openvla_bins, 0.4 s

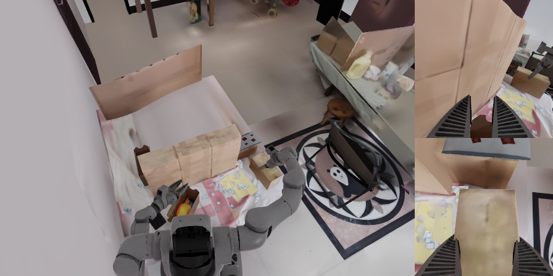R 408 193 1645, -15 31 94, 87 -41 28, 102. L -148 282 1452, 56 -41 72, 83 29 -48, 42. Camera 1602, -1 -57 -82

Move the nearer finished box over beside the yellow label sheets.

93 147 113 128 87 71 210 207 106 137 113 134 175 118
